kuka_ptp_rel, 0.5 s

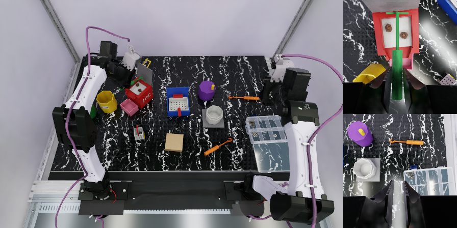R joints -7 62 73 -47 -6 -3, 296 -327 288, 81 0 -58, 1 -100 0, 11. L joints -7 106 101 -55 17 32, 433 221 181, 44 -36 -82, -68 -74 -5, 16. Camera -176 11 952, 51 1 -86, 0 -100 -1

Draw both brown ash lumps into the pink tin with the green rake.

R: GRIP(10.2)
L: PTP_REL {A1 -0.11, A2 -0.21, A3 -0.52, A4 0.59, A5 0.53, A6 0.52}
L: GRIP(0.0)
